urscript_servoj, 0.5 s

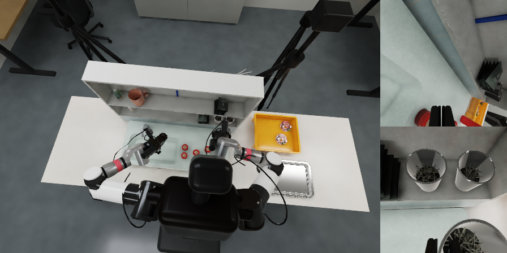R joints -69 -51 56 -123 -24 95 -9, 426 -145 235, 64 -13 -76, -8 -99 11, 9. L joints -12 85 -26 -124 23 19 -36, 367 239 199, 74 -28 -61, 46 -45 77, 0. Camera 66 49 1331, 32 2 -95, 8 -100 1
servoj([-1.2017, -0.8980, 0.9849, -2.1392, -0.4149, 1.6556, -0.1570]) # right
rq_move(200) # right
servoj([-0.2170, 1.4922, -0.4607, -2.1714, 0.4050, 0.3280, -0.6335]) # left
rq_move(255) # left

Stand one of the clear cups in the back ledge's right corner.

servoj([-1.2283, -0.5006, 1.0261, -1.5589, -0.2571, 1.7449, 0.1334]) # right
rq_move(255) # right
